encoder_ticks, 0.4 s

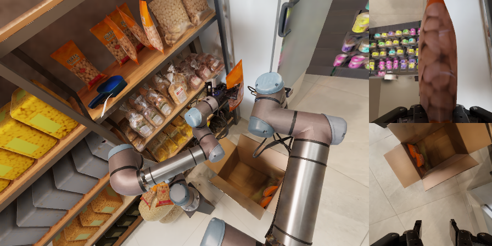R joints 109 -73 58 -87 -101 42, 588 37 1125, 27 -13 -96, 39 92 -1, 44. L joints 71 -102 113 -178 -70 -3, 607 291 1224, 98 3 -22, -3 100 2, 29. Camera 158 -98 1805, 18 60 -78, 69 -64 -34
3294,1215,2709,1059,895,2525,44,2859,889,3337,26,1254,2011,29

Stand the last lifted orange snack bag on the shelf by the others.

3294,1215,2709,1059,895,2525,44,2845,824,3169,263,1477,1957,29
